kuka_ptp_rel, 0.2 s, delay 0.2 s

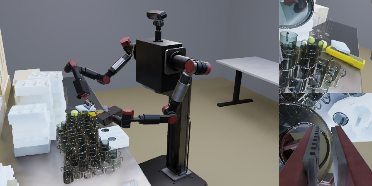R joints 148 -96 -78 -61 28 120 50, 507 -130 274, -5 61 -79, -62 -64 -46, 8. L joints -102 -105 105 -81 -74 72 68, 457 -42 250, 2 -100 -4, -97 -3 25, 69. Torso joints 650. Base. Camera 1165 1460 964, -52 -78 -34, -83 55 0

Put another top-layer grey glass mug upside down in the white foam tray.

R: PTP_REL {A1 -1.19, A2 -1.22, A3 3.17, A4 -1.75, A5 0.02, A6 1.34, A7 6.54}
R: GRIP(2.1)
L: PTP_REL {A1 0.01, A2 -0.82, A3 -2.11, A4 1.93, A5 -3.44, A6 0.49, A7 2.01}
L: GRIP(69.5)
